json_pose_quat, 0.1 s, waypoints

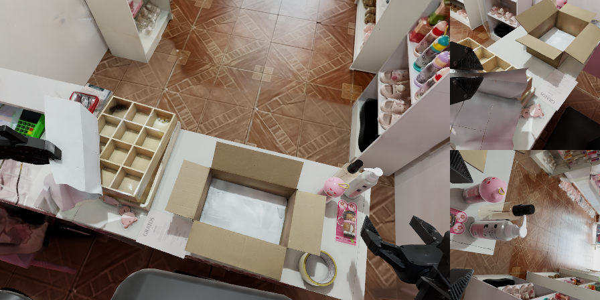R 376 -342 171, 79 20 -57, 25 -97 1, 103. L 287 433 262, 26 -58 -77, -48 62 -62, 9. Camera 144 -9 807, 42 11 -90, 26 -97 0
{"right": {"position": [0.376, -0.342, 0.171], "rotation": [0.053, -0.880, -0.114, -0.459], "gripper": 0.103}, "left": {"position": [0.287, 0.433, 0.262], "rotation": [0.038, -0.284, 0.898, -0.334], "gripper": 0.009}}

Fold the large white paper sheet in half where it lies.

{"left": {"position": [0.279, 0.444, 0.254], "rotation": [0.038, -0.283, 0.892, -0.350], "gripper": 0.000}}
